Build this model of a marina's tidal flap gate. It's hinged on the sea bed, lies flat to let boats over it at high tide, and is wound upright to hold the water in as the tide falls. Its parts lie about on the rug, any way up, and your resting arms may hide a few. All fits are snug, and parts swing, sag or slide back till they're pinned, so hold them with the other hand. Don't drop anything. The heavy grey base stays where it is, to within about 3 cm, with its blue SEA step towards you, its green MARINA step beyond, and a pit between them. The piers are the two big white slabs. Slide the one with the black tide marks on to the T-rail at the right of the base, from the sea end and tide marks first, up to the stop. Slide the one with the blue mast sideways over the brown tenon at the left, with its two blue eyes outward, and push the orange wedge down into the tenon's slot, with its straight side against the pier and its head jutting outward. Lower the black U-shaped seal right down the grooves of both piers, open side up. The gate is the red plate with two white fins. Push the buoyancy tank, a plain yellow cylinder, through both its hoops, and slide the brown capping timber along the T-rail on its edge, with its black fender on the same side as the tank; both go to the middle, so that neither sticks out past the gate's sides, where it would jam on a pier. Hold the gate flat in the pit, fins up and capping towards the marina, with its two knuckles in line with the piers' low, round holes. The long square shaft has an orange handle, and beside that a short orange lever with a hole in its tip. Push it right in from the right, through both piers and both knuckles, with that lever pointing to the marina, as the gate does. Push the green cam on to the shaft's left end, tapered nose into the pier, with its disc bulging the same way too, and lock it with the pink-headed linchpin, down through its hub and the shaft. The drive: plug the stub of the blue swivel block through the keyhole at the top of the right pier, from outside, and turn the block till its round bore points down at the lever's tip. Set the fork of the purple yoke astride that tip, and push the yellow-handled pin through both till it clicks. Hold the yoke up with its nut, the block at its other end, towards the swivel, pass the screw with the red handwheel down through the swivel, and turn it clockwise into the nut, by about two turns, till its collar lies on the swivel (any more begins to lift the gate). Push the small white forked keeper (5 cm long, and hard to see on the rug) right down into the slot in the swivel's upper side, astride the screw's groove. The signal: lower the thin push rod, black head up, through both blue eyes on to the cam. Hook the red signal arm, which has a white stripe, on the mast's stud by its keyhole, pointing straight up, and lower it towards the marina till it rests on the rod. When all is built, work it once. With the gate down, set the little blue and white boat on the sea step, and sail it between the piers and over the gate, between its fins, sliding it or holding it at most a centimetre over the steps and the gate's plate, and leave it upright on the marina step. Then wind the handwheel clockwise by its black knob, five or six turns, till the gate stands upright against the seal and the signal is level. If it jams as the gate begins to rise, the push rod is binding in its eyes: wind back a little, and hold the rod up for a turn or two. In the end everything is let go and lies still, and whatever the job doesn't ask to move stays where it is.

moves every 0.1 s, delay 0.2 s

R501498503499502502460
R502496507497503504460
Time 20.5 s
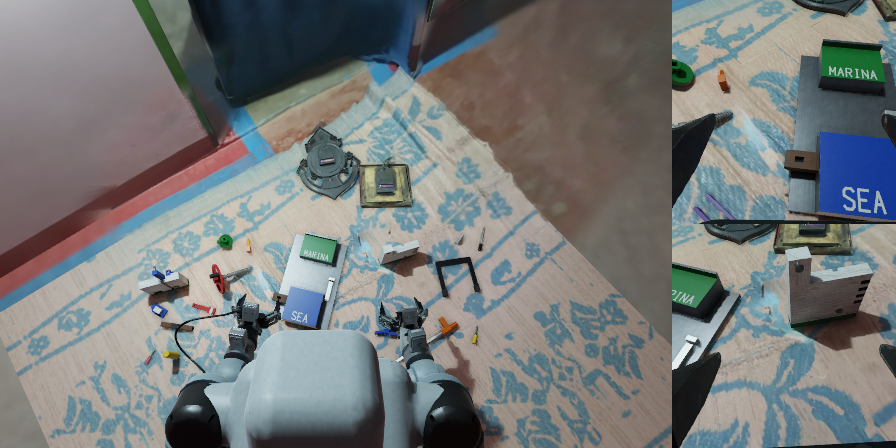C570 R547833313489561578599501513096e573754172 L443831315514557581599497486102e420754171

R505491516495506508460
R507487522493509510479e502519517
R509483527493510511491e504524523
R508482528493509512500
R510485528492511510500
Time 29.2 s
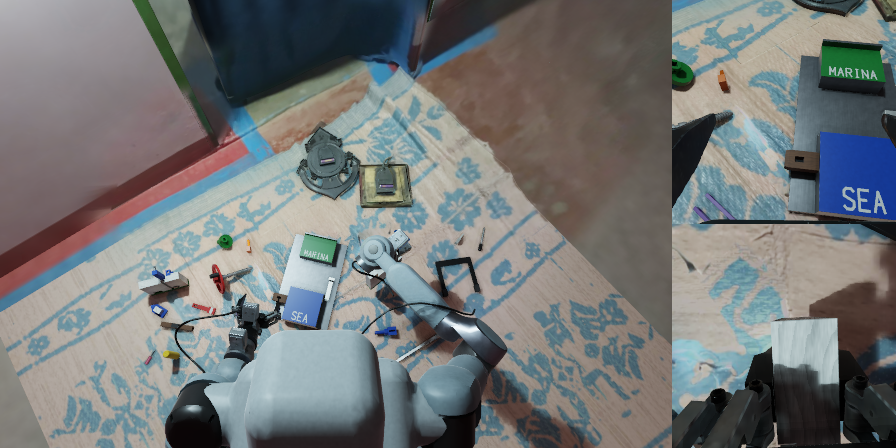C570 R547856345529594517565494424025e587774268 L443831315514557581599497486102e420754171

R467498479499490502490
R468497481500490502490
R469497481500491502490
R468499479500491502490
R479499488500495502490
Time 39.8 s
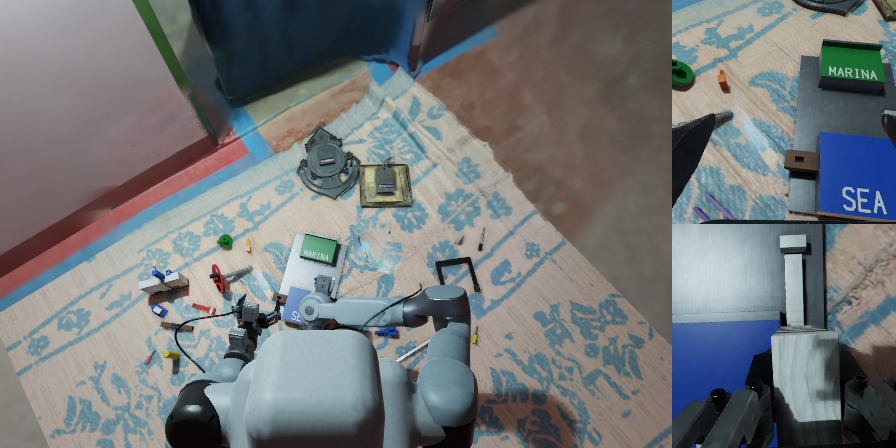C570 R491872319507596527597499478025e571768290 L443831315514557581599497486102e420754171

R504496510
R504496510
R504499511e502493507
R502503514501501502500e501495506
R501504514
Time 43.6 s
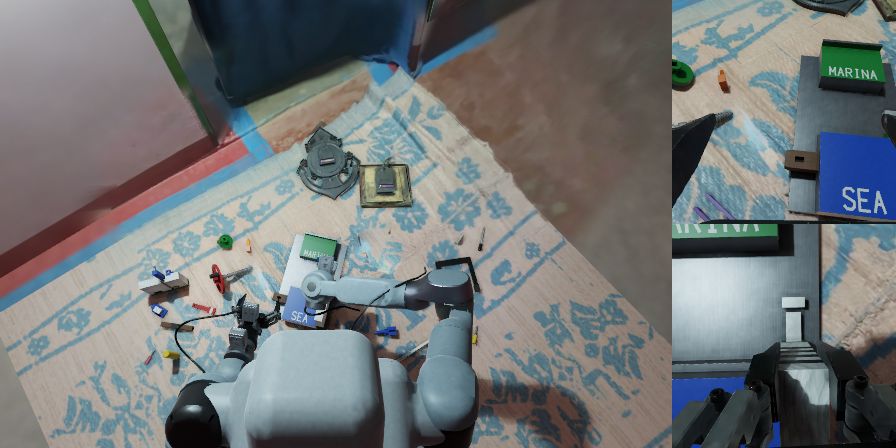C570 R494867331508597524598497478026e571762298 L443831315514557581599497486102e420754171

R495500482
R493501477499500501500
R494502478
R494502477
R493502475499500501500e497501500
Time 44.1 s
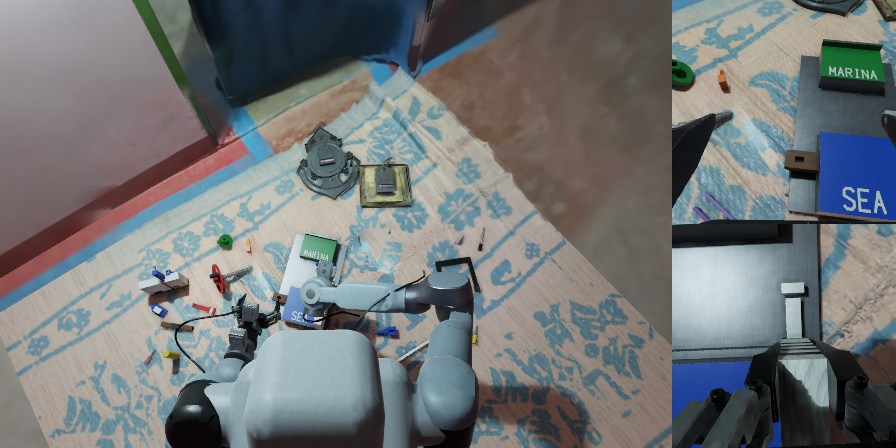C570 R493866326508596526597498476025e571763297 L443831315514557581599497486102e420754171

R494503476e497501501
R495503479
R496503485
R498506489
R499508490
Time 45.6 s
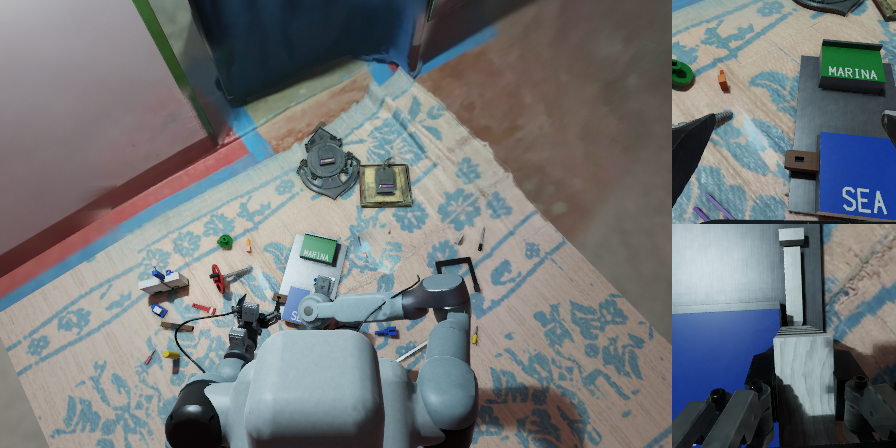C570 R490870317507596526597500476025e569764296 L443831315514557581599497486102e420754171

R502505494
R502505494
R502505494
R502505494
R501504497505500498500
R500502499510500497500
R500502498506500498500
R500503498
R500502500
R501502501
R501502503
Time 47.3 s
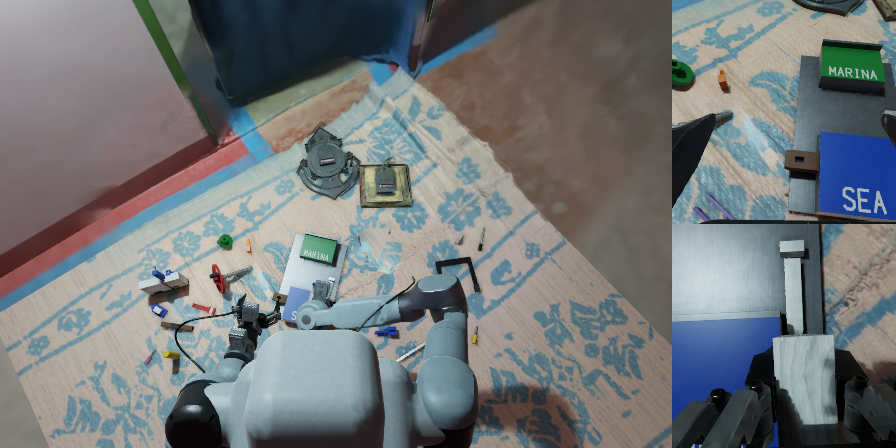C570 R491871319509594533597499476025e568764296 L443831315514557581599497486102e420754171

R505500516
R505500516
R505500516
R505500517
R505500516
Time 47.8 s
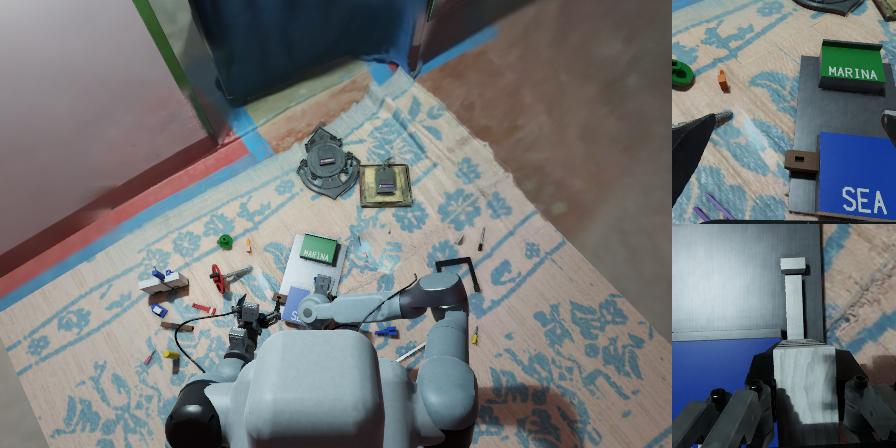C570 R492871324509594533597499476025e568763297 L443831315514557581599497486102e420754171

R505500515
R505499514
R505499514
R505500514
R504500513
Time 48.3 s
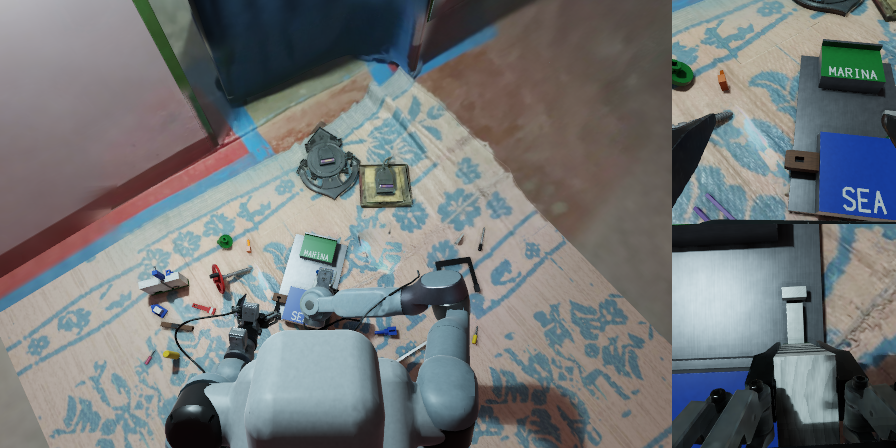C570 R493871330509594533597499476025e569762298 L443831315514557581599497486102e420754171

R504500511
R504500510
R504500510
R503500508
R503500507
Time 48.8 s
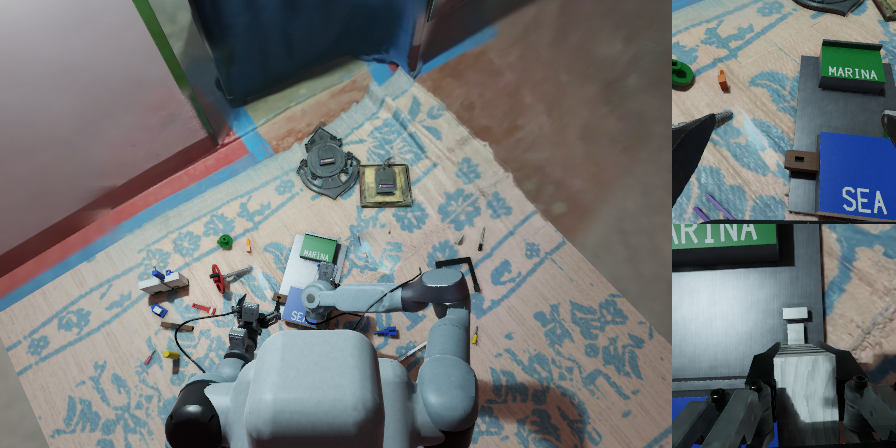C570 R494871334509594534597499476025e569761299 L443831315514557581599497486102e420754171

R503500506
R503500507
R503500507
R503500506
R502500505
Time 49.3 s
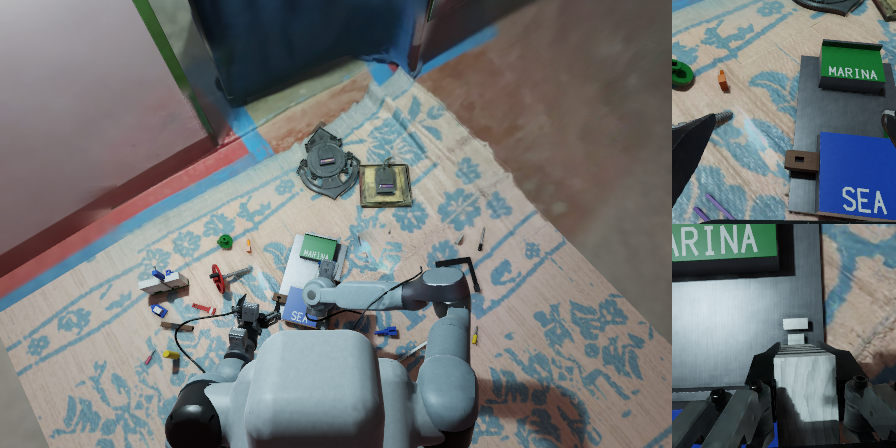C570 R495871335509594534597499476025e569761299 L443831315514557581599497486102e420754171

R502500504
R502500504
R502500503
R502500503
R501500502
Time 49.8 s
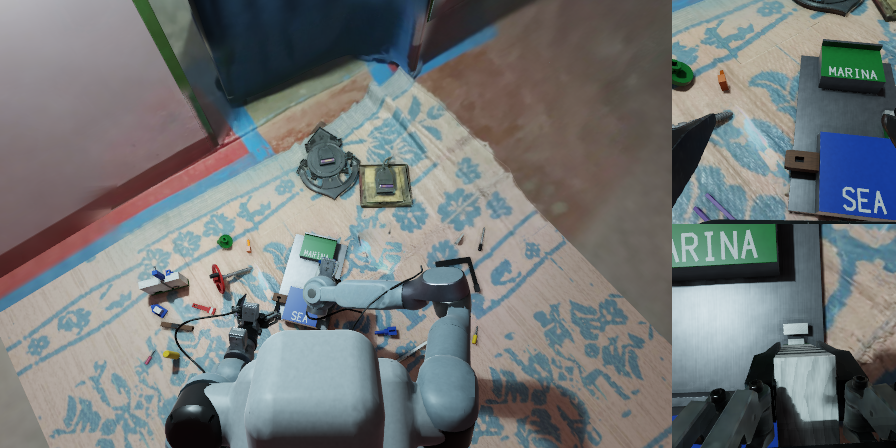C570 R495871336509594534597499476025e569760299 L443831315514557581599497486102e420754171

hold
R501500502500500500490
R501500502
R502500503
R502500504
R502500505
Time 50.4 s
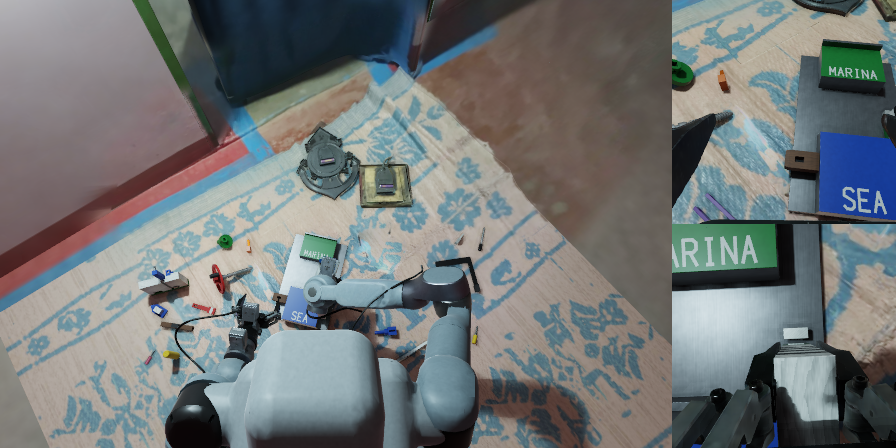C570 R495871337509594534597500476025e569760300 L443831315514557581599497486102e420754171

R502500505
R502500506
R503500507
R503500510
R504500512
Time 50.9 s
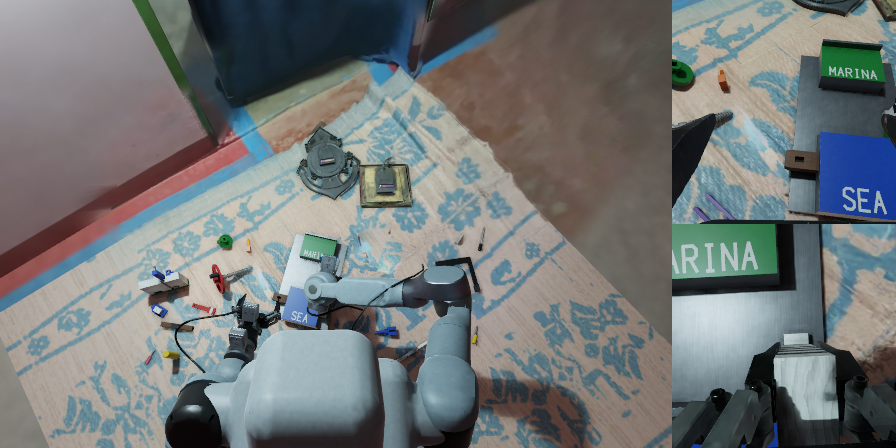C570 R495871338509594533597499476025e570760300 L443831315514557581599497486102e420754171

R500500500500500500490
hold
hold
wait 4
R500500501500500500514 L494505501499502501460
R500500501500500500512 L488510502498504502460
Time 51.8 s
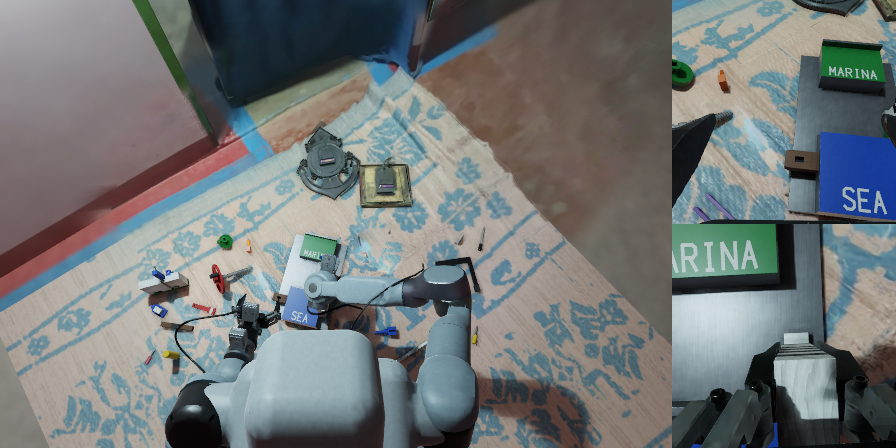C570 R495871338509594532597499476025e570760300 L443831315514557581599497486102e418754172

R500497499500500500509 L475513505497507504460
R498493497 L468513506495509505478e458498519
R497492496 L469510506496508505490e463497517
R496488495 L471506506497509505500
R497483493 L467505506495510505500
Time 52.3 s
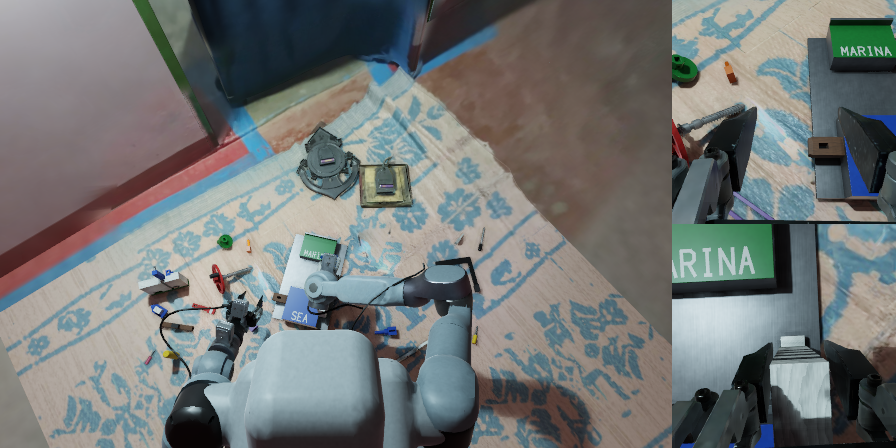C570 R496869338509594533597499476036e570759301 L432836317520563575596501473051e405753177

R495481492 L462502508495509506500
R494480491 L463500508496509505500
R494479491 L463501507495510505500
R495479491 L462502508495510506500
R496479491 L462501508495510506500
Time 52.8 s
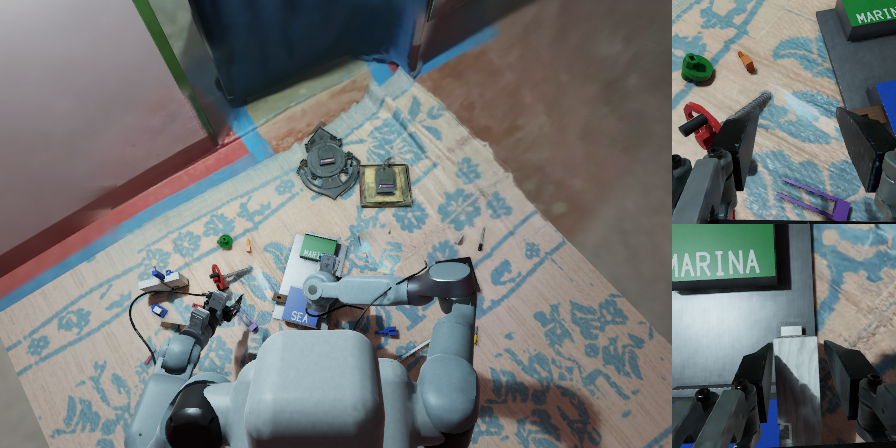C570 R495859335509594533597499476036e573756302 L414837319529572563588506454051e386748189

R497480490 L462501507495510506500
R497481491 L462501508496510505500
R505485492500498501500e510485507 L463501507495510505500
R513488494500497501500e516482506 L460502507495510506500
R518491495501496499500 L462500508496510506500
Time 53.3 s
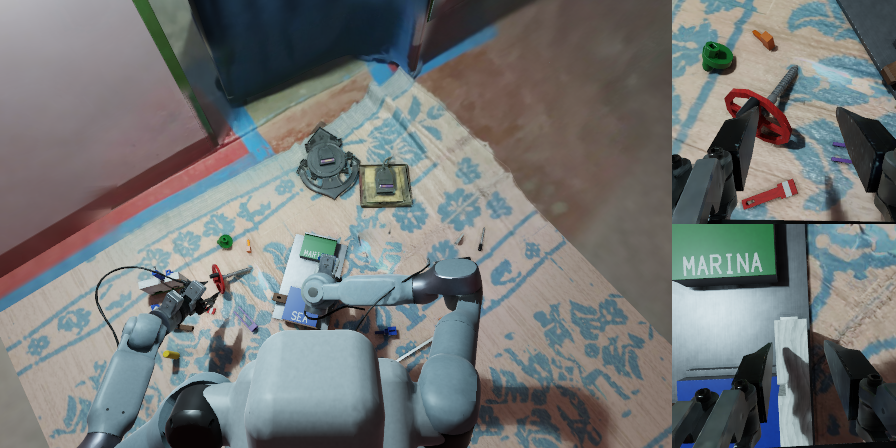C570 R497850333508594533597500477036e578752303 L397837322533580550577508436051e371739202

R522495494501495500500 L462502507495509506500
R529498494501494500500 L462502506494510505500
R534500495501495499500 L462502507495510505500
R529500494501495500500 L461502507495509506500
R528500494501495501500 L462502506494510506500
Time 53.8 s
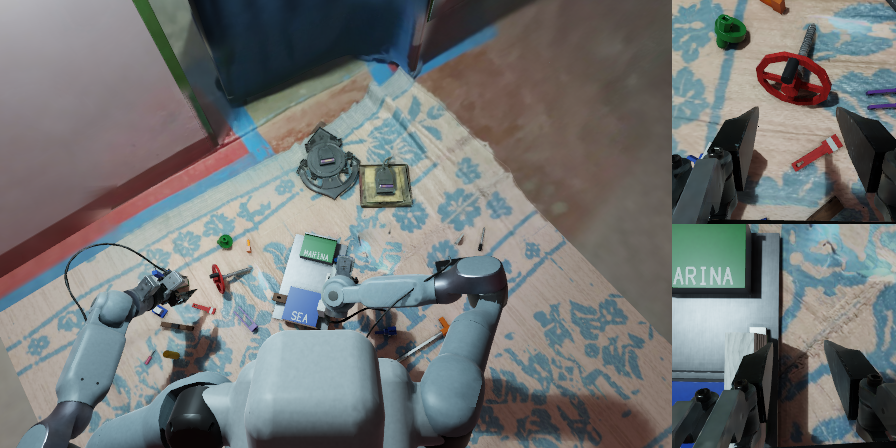C570 R510848332507593537599500483036e589745301 L381837326534586538564508423051e362732216

R528501495501495500500 L462501507495510506500
R520501495500496500500 L461501507496509506500
R512500495500497500500 L462502506495510505500
R510500497 L463501508495509505500
R505501496 L463505511496508505500
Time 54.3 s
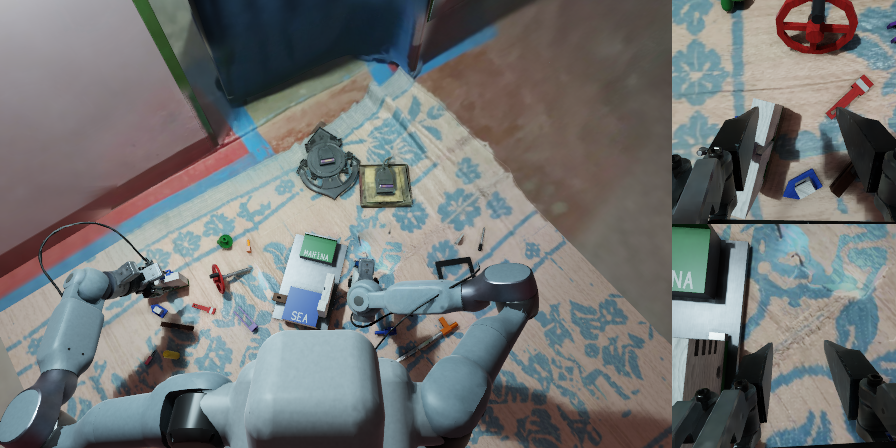C570 R523848332504592540599500490036e601739296 L361838328531593520544505410051e359730233

R501501496 L465511509496509504500
R497500497 L473511507497506503500
R498500497 L480514507498503502500
R498500497 L485517504498503502500
R498501496 L489518502498502501500
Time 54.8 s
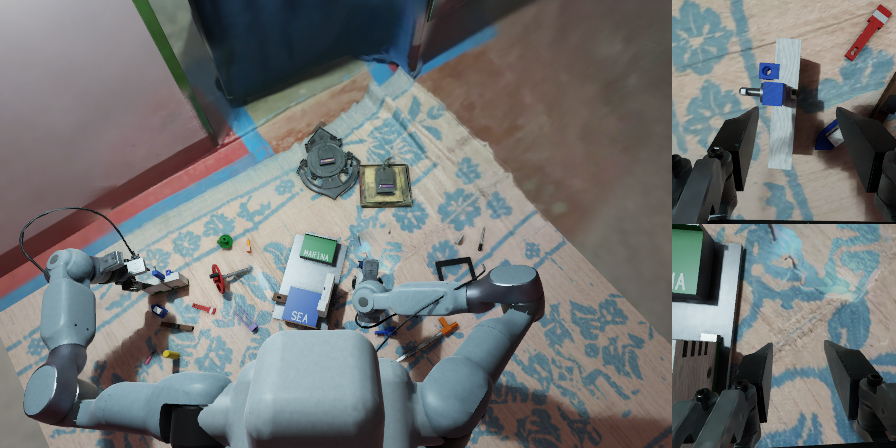C570 R524848332504592540600500490036e602738295 L348842331527596511532502405051e362738244

R498501497 L490513501499502501500
R498501497 L492511501e502501512
R498501496 L495507501499500501500e500498509
R498501496 L495506499
R498501497 L496506501499501501500
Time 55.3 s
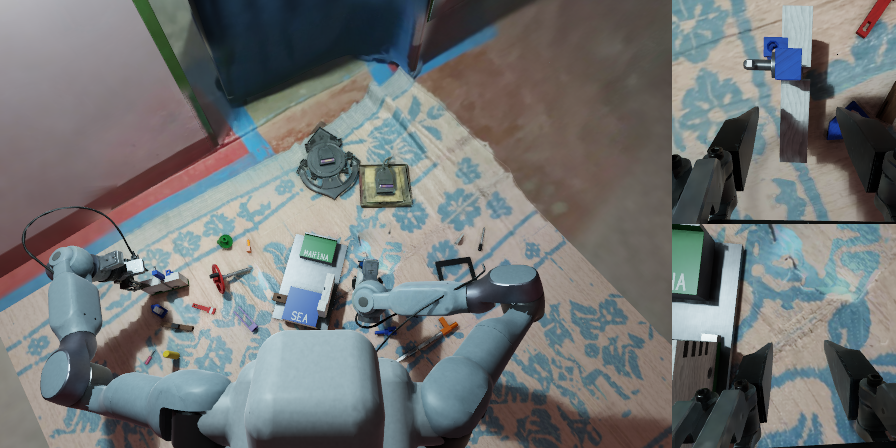C570 R524848332504592540600500490036e602738295 L344849331526596508529501404051e365743251

R498501497 L496508500
R498501496 L497507501
R498501496 L496507499499501500500
R498501497 L497505500
R498501497 L499502500
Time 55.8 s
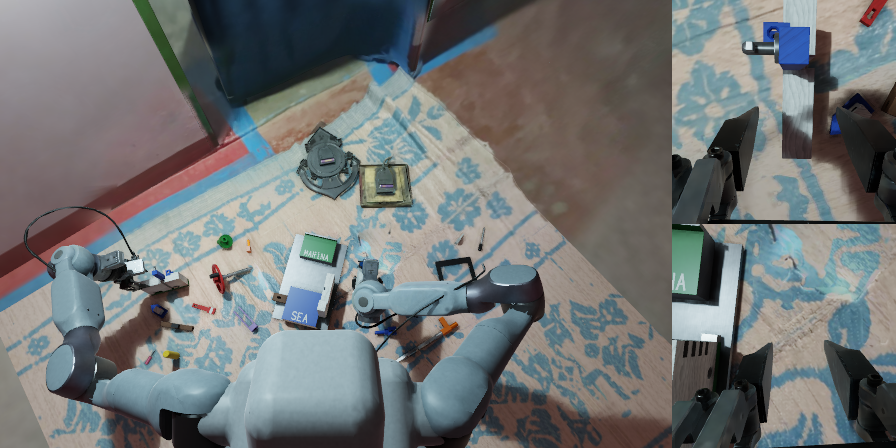C570 R524848332504592540600500490036e602738295 L342853332525597507527500404051e366744254

R498501496 Le498496500
R498501496 Le497496499
R498501497
R498501497
R498501496
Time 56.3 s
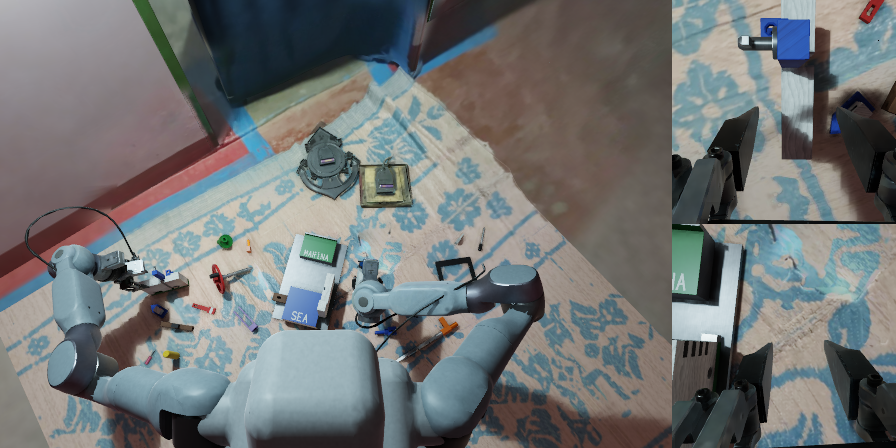C570 R524848332504592540600500490036e602738295 L342853331525597506527499404051e366744256

R498501496
R498501497
R498501497
R498501496
R498501496
R498501497
R498501497
R498501496
R498501496
R498501497
R498501497
R498501496
R498501496
R498501497
R498501497
R498501496
R498501496
R498501497
R498501497
R498501496 L501506500500500500487
R498501496 L503512500500500500487
R498501497 L506519499499500500491
R498501497 L506520499
R498501496 L504515499
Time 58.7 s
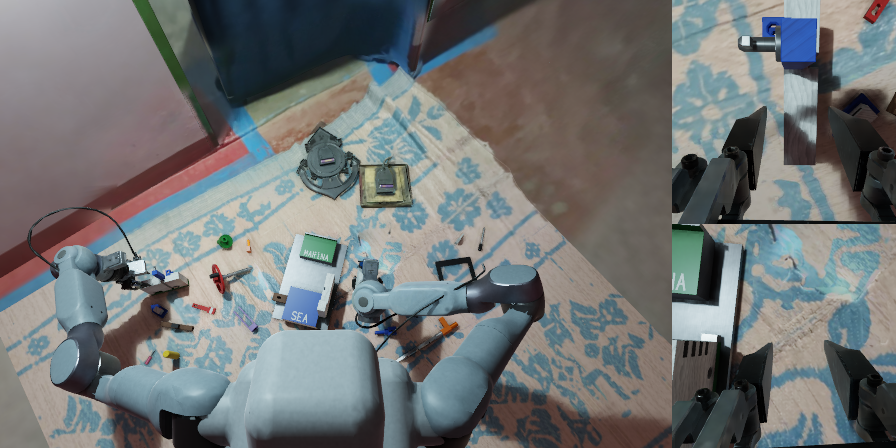C570 R524848332504592540600500490036e602738295 L343857332525597506527499404039e367745257

R498501496 L502512499
R498501497 L502511500
R498501497 L503509500
R498501496 L501507499
R498501496 L501507499
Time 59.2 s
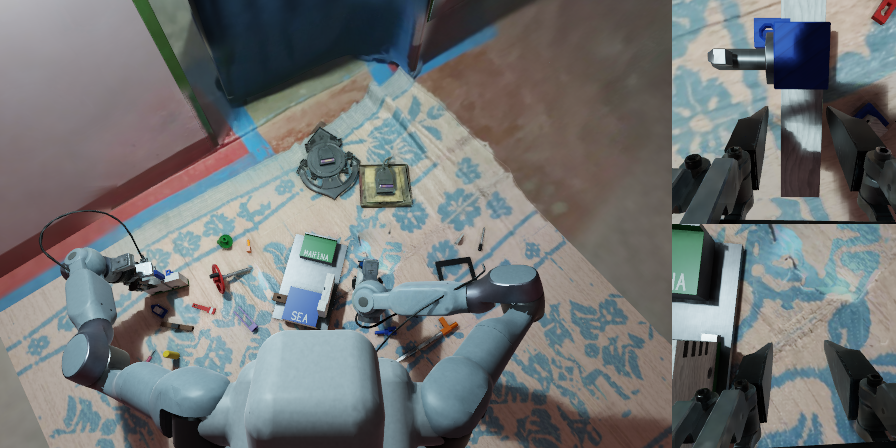C570 R524848332504592540600500490036e602738295 L345863332525597506527499404038e370749260

R498501497 L502508499
R498501497 L502506499
R498501496 L501506500
R498501496 L501506500
R498501497 L502504499
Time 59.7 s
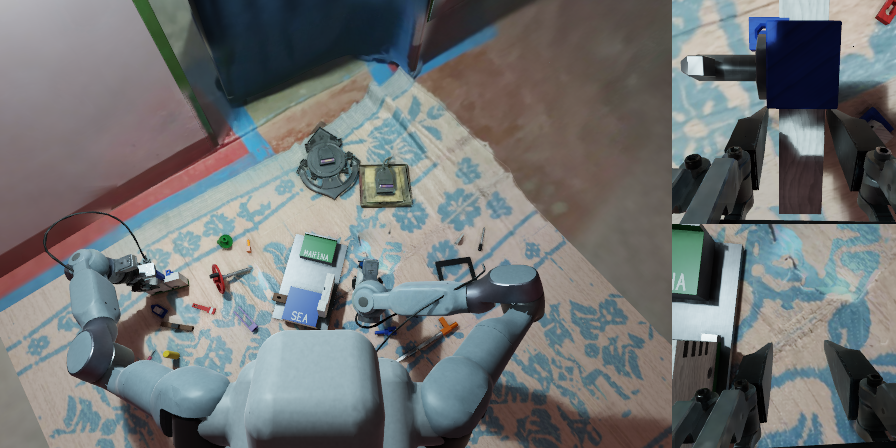C570 R524848332504592540600500490036e602738295 L345867332525597506527499404038e372750262

R498501497 L501502499
R498501496 L500501499500500500461
R498501496 L500501499500500500461
R498501497 L500501499500500500474
R498501497 L500501499500500500475
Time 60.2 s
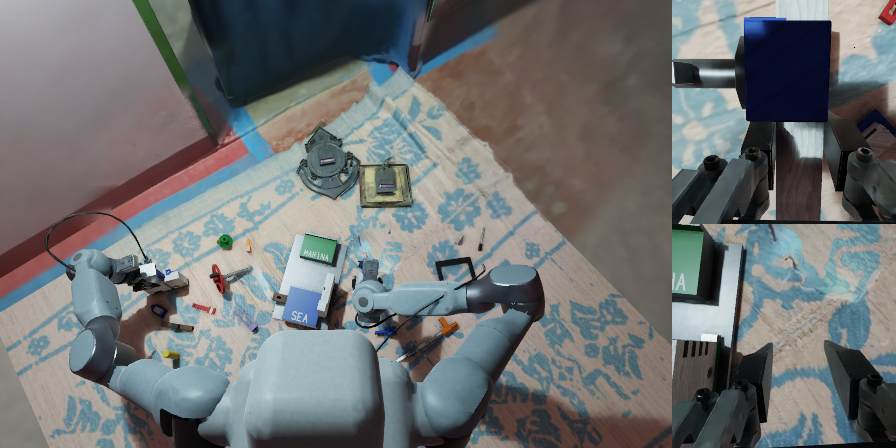C570 R524848332504592540600500490036e602738295 L346867332525597506527499404025e372750262

R498501496 L500501499500500500475
R498501496 L501501499500500500475
R498501497
R498501497
R498501496
R498501496
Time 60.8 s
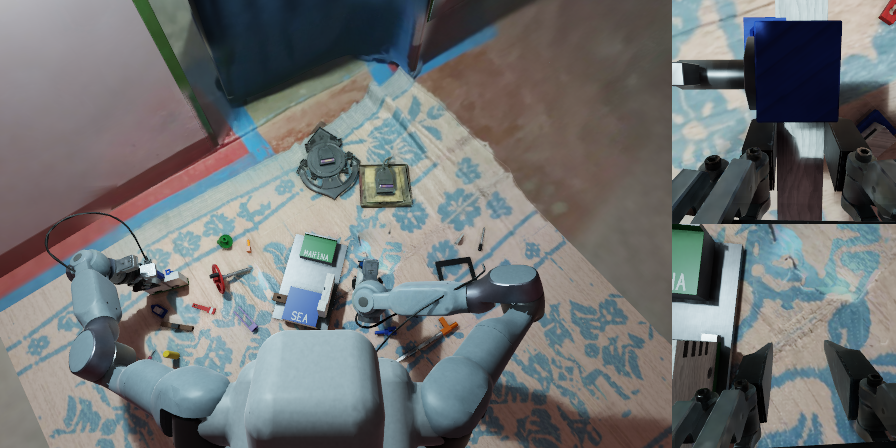C570 R524848332504592540600500490036e602738295 L346867332525597506528499404025e371749260

R498501497
R498501497
R498501496
R498501496
R498501497
R498501497
R498501496
R498501496
R498501497
R498501497
R498501496
R498501496
R498501497
R498501497
R498501496
R498501496
R498501497
R498501497
R498501496
R498501496
R498501497
R498501497 L500495499
R498501496 L500490499
R498501496 L505477501
R498501497 L511465506502499501490
R498501497 L523458509504499503490
R498501497 L534455509505499504490
R498501496 L543454509506499503490
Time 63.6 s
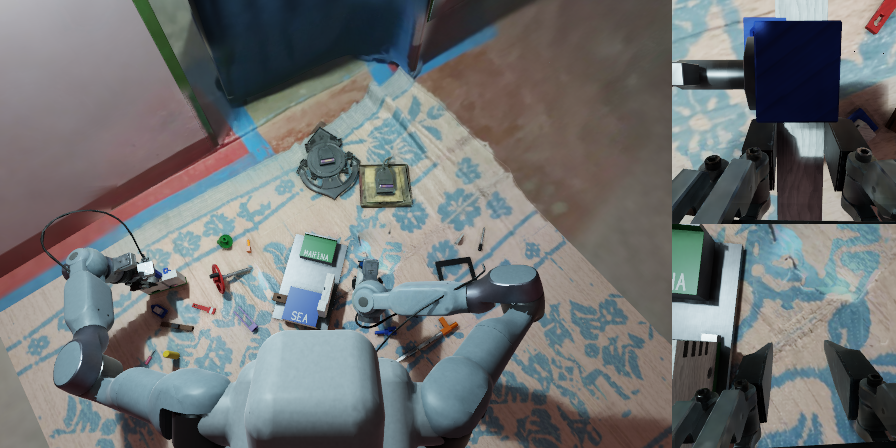C570 R524848332504592540600500490036e602738295 L348856332521597508532501405025e365743252

R498501496 L544453509506499504490
R499501497 L544456507506498504490
R499501497 L547459507506497503490
R499501497 L545473504504494501490
R499500498 L543484502503492500490
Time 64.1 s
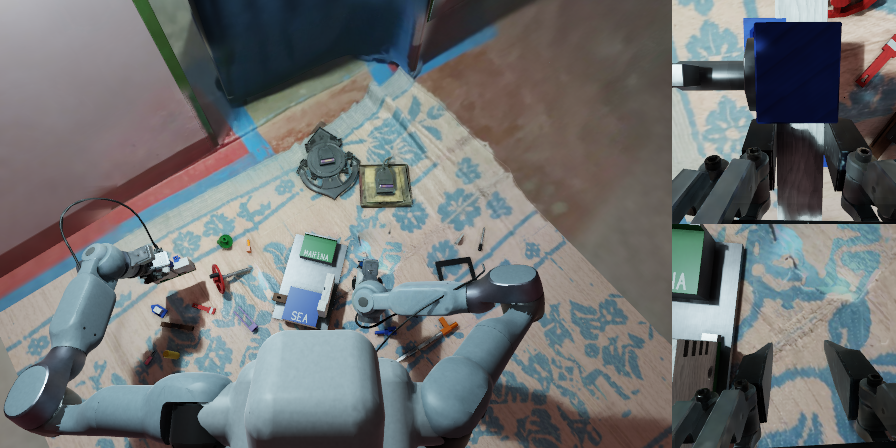C570 R524848332504592540600500490036e602738295 L369833336512597520541513410025e357727239

L537491500502493500490
L536494501503492499490
L538497503503489498490
L540500500502489497490
L541499501503489497490
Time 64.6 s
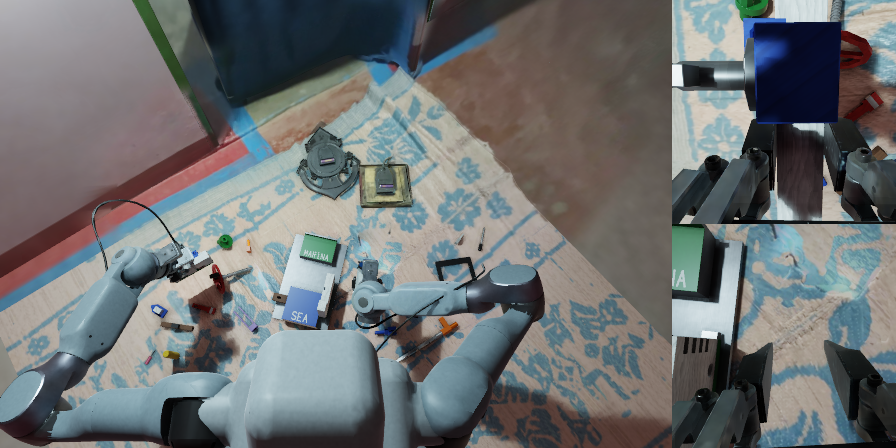C570 R524848331503592539600500491036e602738295 L385831336508597524556516419025e356723238

L539498502503488498490
L533499498502487500490e493454538
L535501495501483500490e499462544
L539501493501480500490e503471547
L539500493501478501490e505483544
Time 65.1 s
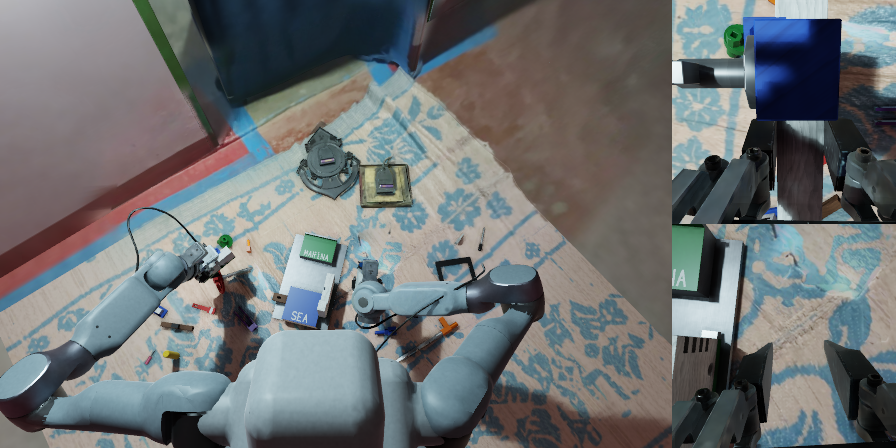C570 R524848331503592539600500491036e602738295 L405832337510595530570515430025e357718249

L541501491501478502490e508495542
L543500491501482501490e510506538
L542499495501487499490
L538506500501489497490
L533513501501489497490
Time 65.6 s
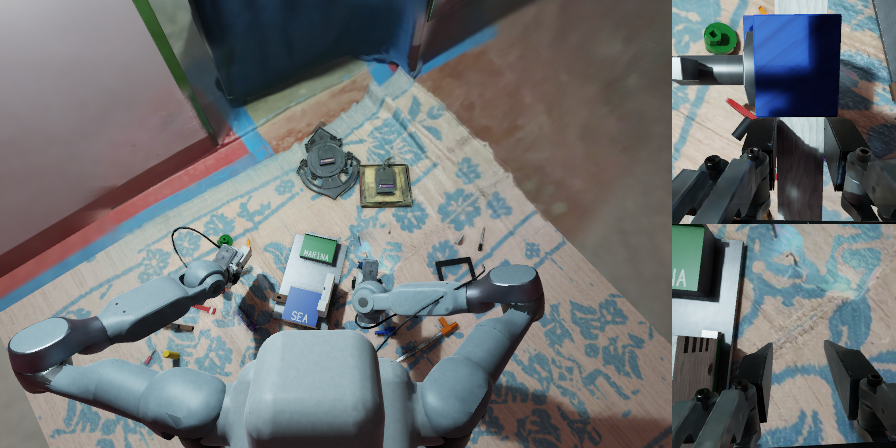C570 R524848331503592539600500491036e602738295 L422834334500595533588516454025e359718263

L524513500501492498490
L514519501499494497490
L508528501498494496490e509509514
L506533500497494496490e509510513
L504533499497496496490
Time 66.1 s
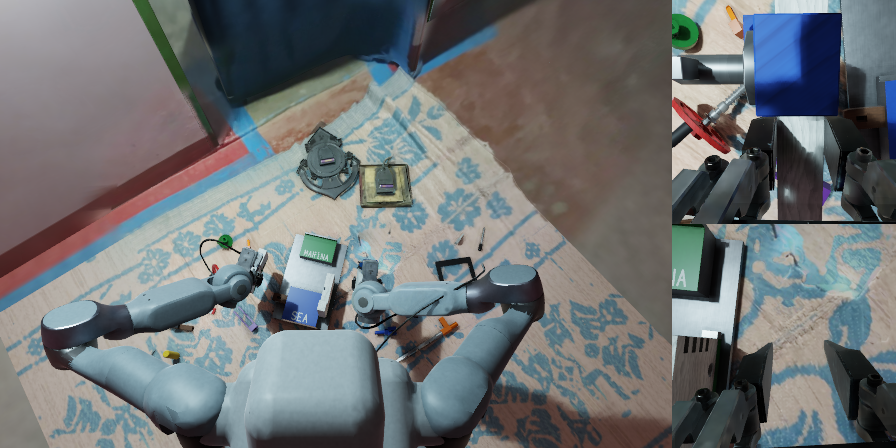C570 R524848331503592539600500491036e602738295 L434844334501595531594510468025e365727273

L503530501498496496490
L501526500498496497490
L502521501498497497490
L501511502
L502508503
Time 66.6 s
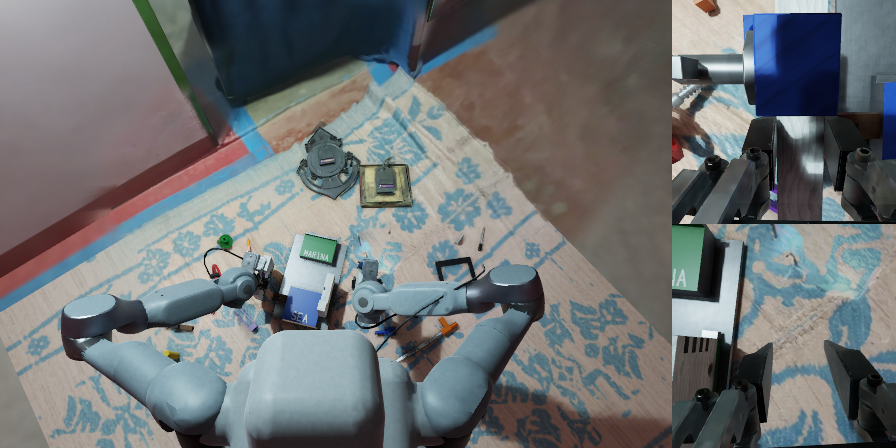C570 R524848331503592539600500491036e602738295 L437858332505596526596502473025e369732277

L506508502500499499490
L506508501499499498490
L504507501
L503506503500498499490
L505505502
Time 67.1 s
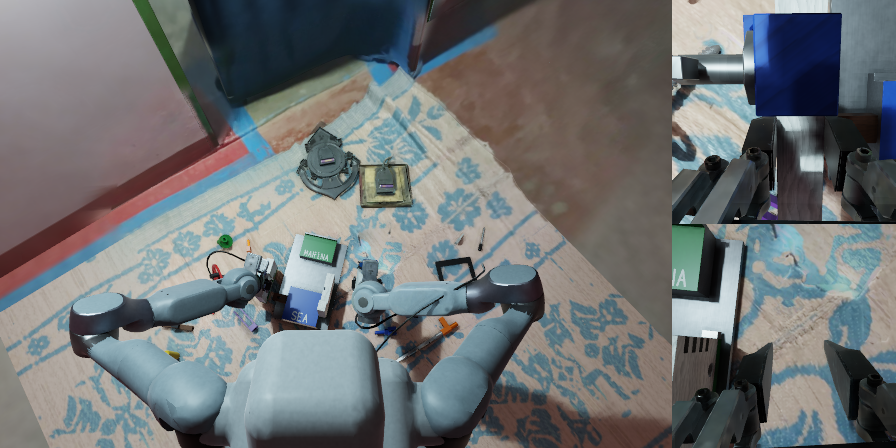C570 R524848331503592539600500491036e602738295 L438863331506597525597500475025e371735278

L506502502
L506500503
L505499503
L502498504
L501498504
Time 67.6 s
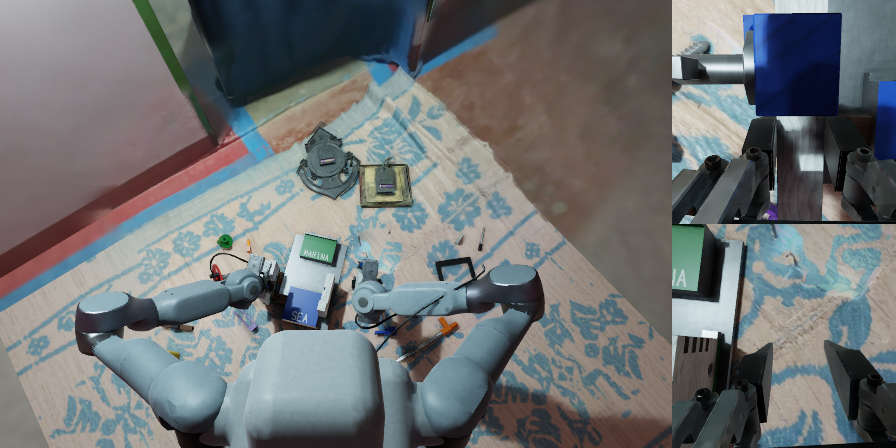C570 R524848331503592539600500491036e602738295 L441865330506597524597500475025e372737279

L501498504
L501498504
L501497504
L501497504
L501498504
L501498503
L501498503
L501498503
L501498503
L501498503
L501498503
L501499502
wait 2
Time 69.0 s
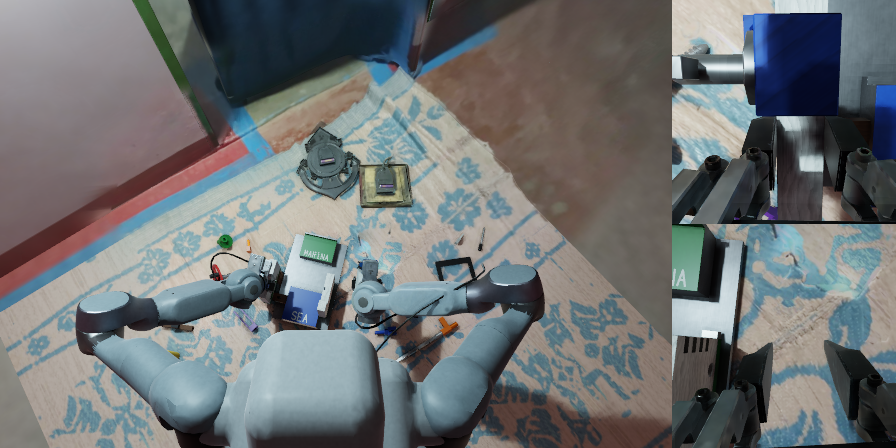C570 R524848331503592539600500491036e602738295 L441864331506597525597500476025e372737279

hold
L500500499
L501500497
L502500497
L502500497
L502500497
L504500497
L505501497
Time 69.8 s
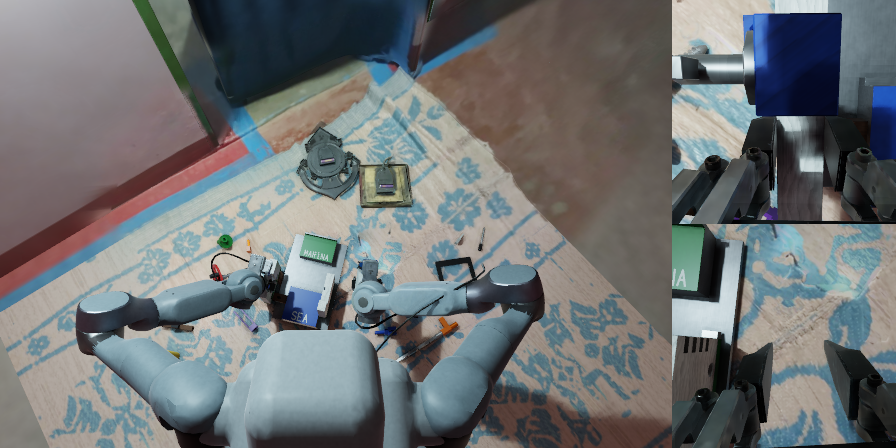C570 R524848331503592539600500491036e602738295 L441864331506597525597500476025e372737279

L505501497
L506501497
L508500496
L509500496
L510500496
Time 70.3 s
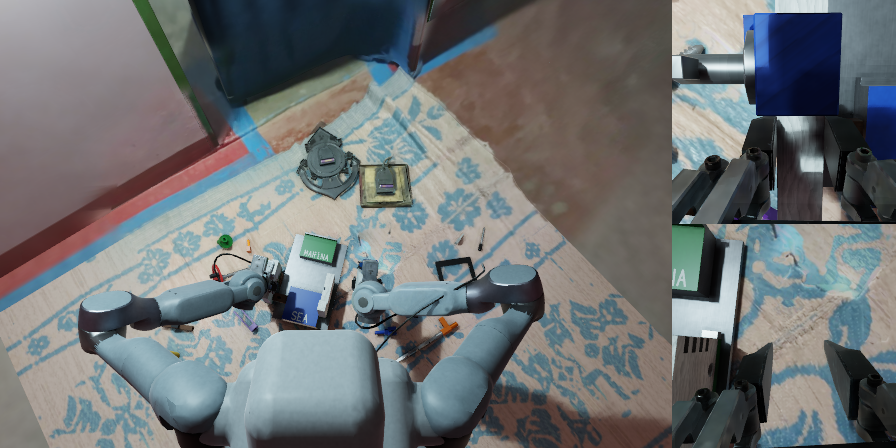C570 R524848331503592539600500491036e602738295 L442864330505597526597501476025e373738280

L512500495
L513500495
L517499494499501497490
L520499493499501497490
L523499492499501497490
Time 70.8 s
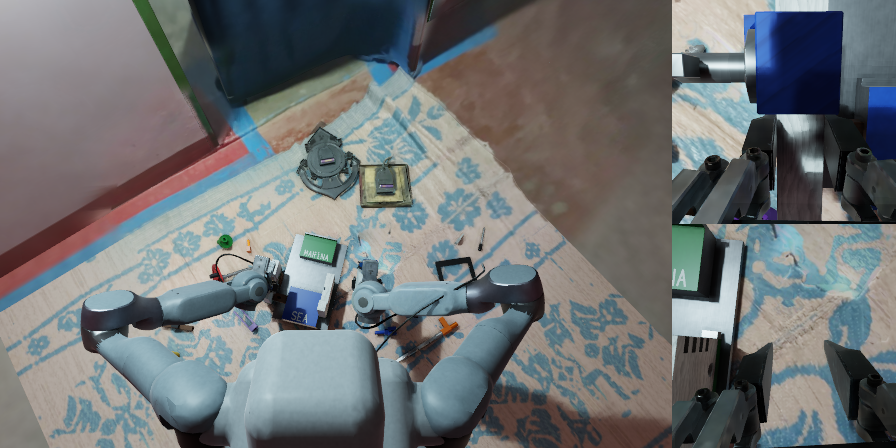C570 R524848331503592539600500491036e602738295 L443864330504597526597503476025e374739281

L526499491498501496490
L529499490498501495490
L530499489498501495490
L531499488498502495490
L533499487498502495490
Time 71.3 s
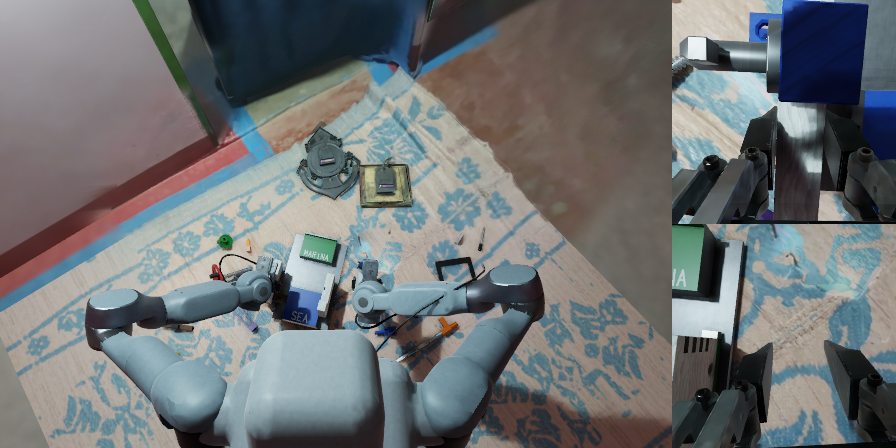C570 R524848331503592539600500491036e602738295 L444865331501596527597505478027e375740282

L530499486498502495490
L528499485497502494490
L529499485497503494490
L530499484497503494490
L531499484497503494490
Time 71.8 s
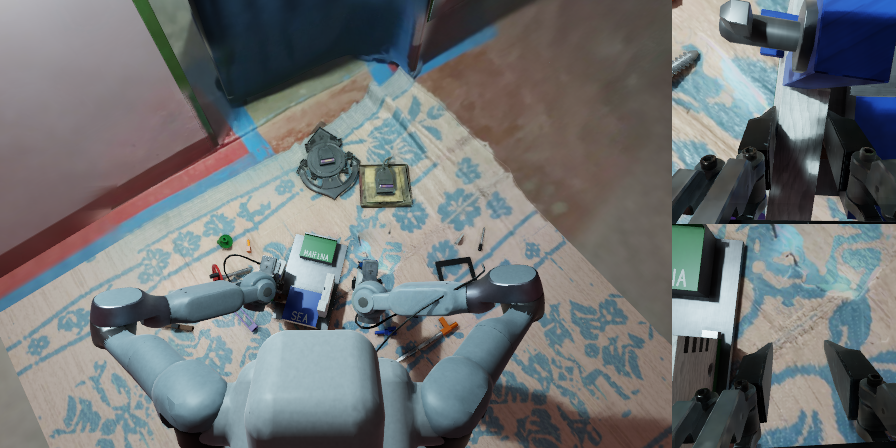C570 R524848331503592539600500491036e602738295 L446864331501596528597506478029e377741283

L529499484497502494490
L529499484497502494490
L529499484497503494490
L529499484497503494490
L528499484497503494490
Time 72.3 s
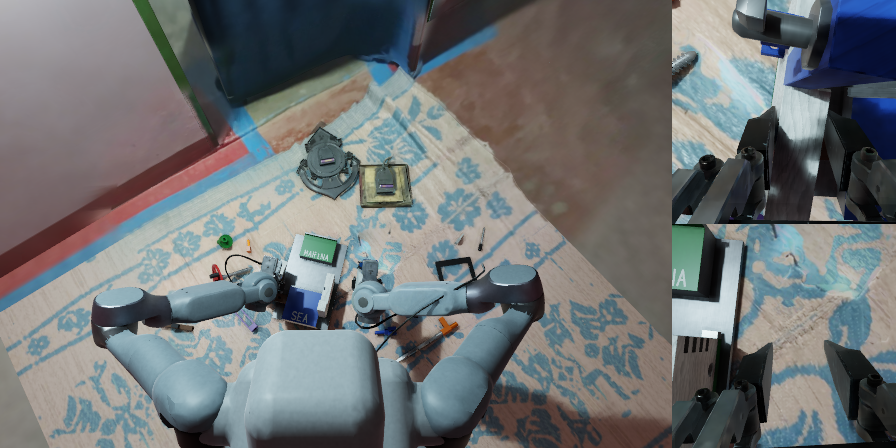C570 R524848331503592539600500491036e602738295 L447864331500596528597506478029e377741283

L528499484497503494490
L529499484497503494490
L528499484497503494490
L525499485496503493490
L522500486496503492490
L517500487495504492490
L513500489495504492490
L511501490496503493490
L511501490497503495490
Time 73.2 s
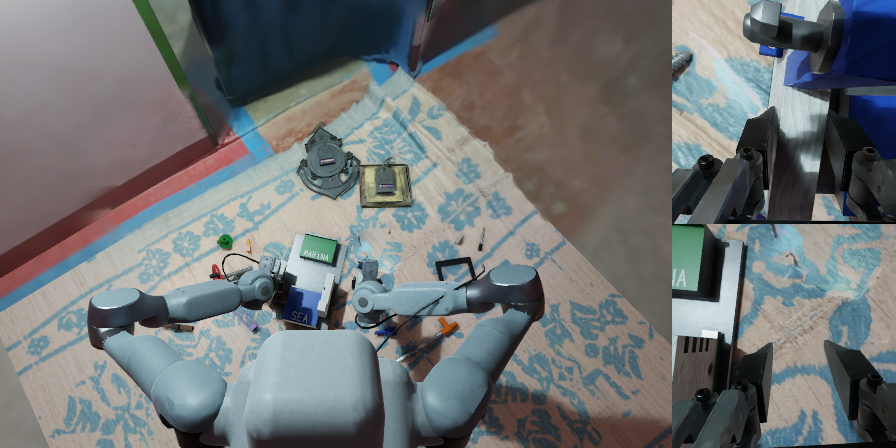C570 R524848331503592539600500491036e602738295 L447864331506597525597500476030e375740282

L510501489497502496490
L507501489497502496490
L505501489497502496490
L505501488498502497490
L505501487498502498490
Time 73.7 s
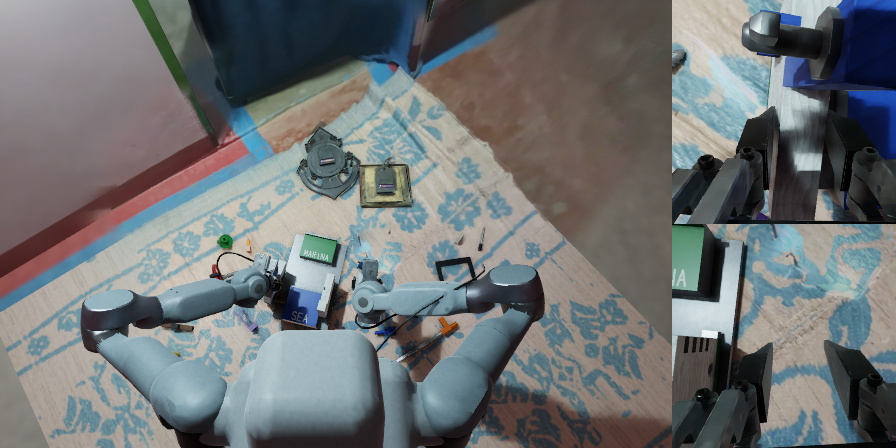C570 R524848331503592539600500491036e602738295 L446864331510597524597496475030e373738280

L505501488
L505502490
L506502490
L506502490
L506502490
L506502490
L506502490
L506502490
L502502491
L497502491499501500490
L494501492
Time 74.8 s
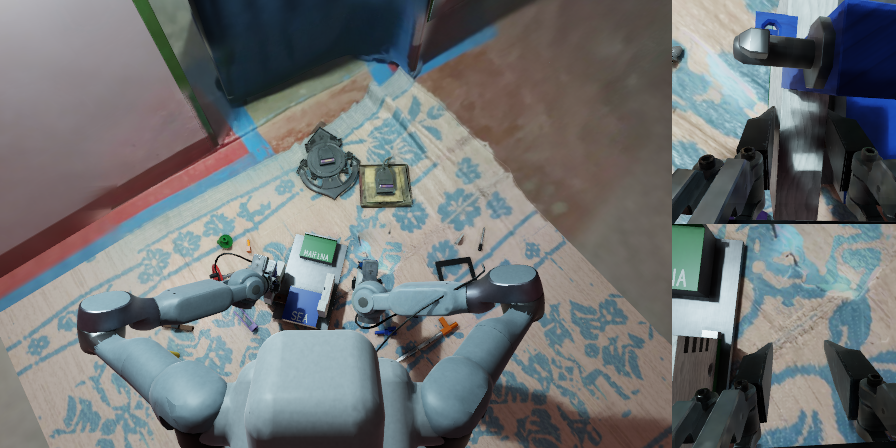C570 R524848331503592539600500491036e602738295 L446864330511597524596495474029e372737279

L493502493500500501490
L492502494500500501473
L497502494499500501475
L499502494499500501475
L502502494499500500475
